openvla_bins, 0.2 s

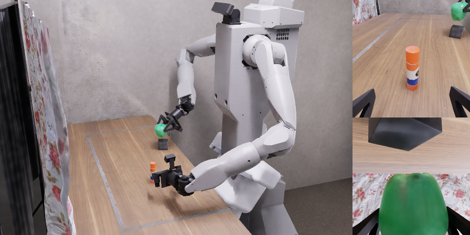R -83 60 2126, -70 65 -30, 57 26 -78, 73. L -64 251 1707, -50 -13 86, 86 -17 47, 88. Camera 918, 0 -94 -34

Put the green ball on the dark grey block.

131 130 134 125 127 131 190 128 128 128 128 128 128 255
